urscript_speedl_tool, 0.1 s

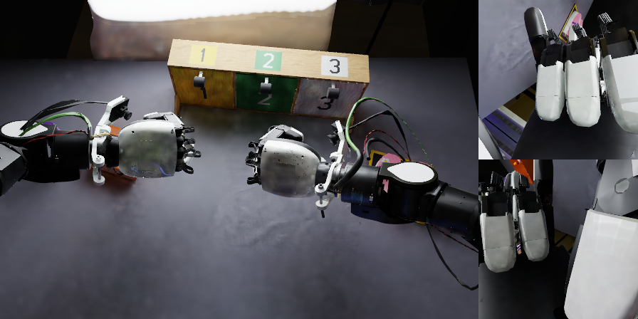R 78 619 287, -11 96 26, 99 13 -5, 54, tips 38 111 70, 42 33 76, 22 73 5, 37 71 -9, 48 71 -25. L -127 619 308, 14 99 5, 99 -13 -10, 54, tips 43 -112 73, 43 -32 76, 22 -72 11, 34 -72 -3, 47 -70 -18. Camera 726, 0 92 40, 100 0 0

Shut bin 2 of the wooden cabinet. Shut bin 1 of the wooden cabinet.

speedl(in_tool([0.005, 0.006, 0.001, 0.00, 0.00, 0.00]), a=5) # right
rq_move(91) # right
set_thumb([0.000, 0.000, 0.000]) # right
set_index([0.000, 0.000, 0.000]) # right
set_middle([0.000, 0.000, 0.000]) # right
set_ring([0.000, 0.000, 0.000]) # right
set_little([0.000, 0.000, 0.000]) # right
speedl(in_tool([0.000, 0.000, 0.000, 0.00, 0.00, 0.00]), a=5) # left
rq_move(90) # left
set_thumb([0.000, 0.000, 0.000]) # left
set_index([0.000, 0.000, 0.000]) # left
set_middle([0.000, 0.000, 0.000]) # left
set_ring([0.000, 0.000, 0.000]) # left
set_little([0.000, 0.000, 0.000]) # left
